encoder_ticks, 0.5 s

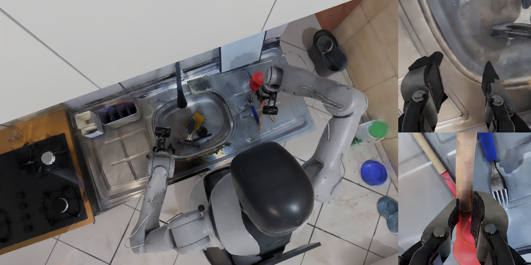R joints 37 -57 -67 -87 -105 -33 -41, 411 -288 65, -13 8 -99, 40 92 2, 13. L joints 88 -47 -80 -132 55 7 -82, 353 256 92, 44 -9 -89, -43 -90 -12, 40. Camera 194 137 1345, 13 -5 -99, -35 -94 0
2470,1401,1284,1053,851,1668,1579,13,3045,1518,1135,550,2672,2124,1116,40

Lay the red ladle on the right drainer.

2468,1435,1204,1128,693,1857,1500,0,2805,1517,1433,662,2680,2256,1050,39
